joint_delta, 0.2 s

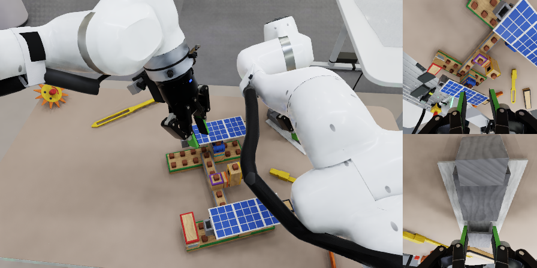R joints -137 -55 137 -63 17 84 -36, 623 -281 23, -37 -33 -87, 67 -75 0, 39. L joints -38 -1 3 -109 -21 111 -89, 424 13 224, -16 -31 -94, 89 -46 0, 40. Camera 7 -29 738, 63 5 -77, 8 -100 0

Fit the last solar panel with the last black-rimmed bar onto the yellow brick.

R500502500502499496500461 L500500500500500500500501
